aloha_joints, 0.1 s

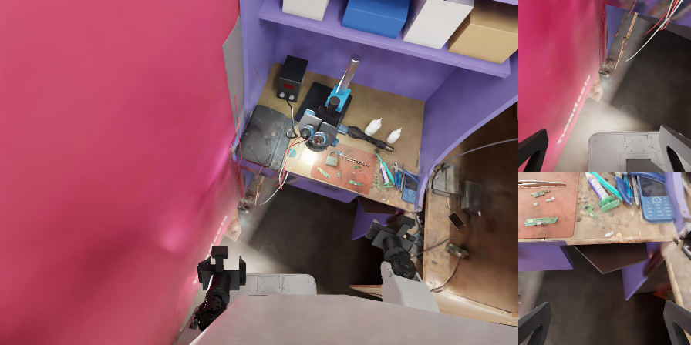R joints 32 -5 -10 92 -18 -11 -10, 331 -389 97, 71 -28 -65, -37 -93 0, 89. L joints -49 9 -12 -113 9 22 -16, 214 162 161, 65 0 -76, 0 -100 0, 89. Torso joints -30. Base. Camera 162 60 992, 38 0 -92, 1 -100 0
[-0.863, 0.155, -0.214, -1.979, 0.158, 0.376, -0.272, 0.99, 0.562, -0.088, -0.167, 1.612, -0.314, -0.198, -0.167, 0.99, -0.030, 0.000, 0.000, 0.000]

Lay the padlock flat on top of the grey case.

[-0.863, 0.155, -0.214, -1.979, 0.158, 0.376, -0.272, 0.99, 0.562, -0.088, -0.167, 1.612, -0.314, -0.198, -0.167, 0.99, -0.030, 0.001, 0.003, 0.020]
